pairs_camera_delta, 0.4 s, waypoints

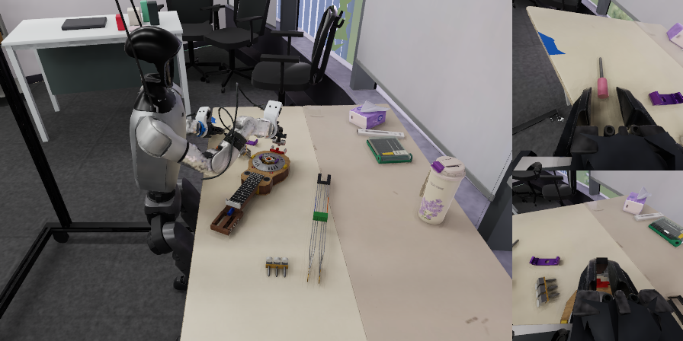R 79 -139 1279, 40 -6 91, 90 23 -38, 16. L -150 -157 1493, 58 0 81, 81 3 -58, 36. Camera 768, 0 -81 -59

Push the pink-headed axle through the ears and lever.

R: grip=-16 | L: position x=+1 y=-2 z=+3 rotation rx=+0.3 ry=-0.3 rz=-0.4 grip=+1
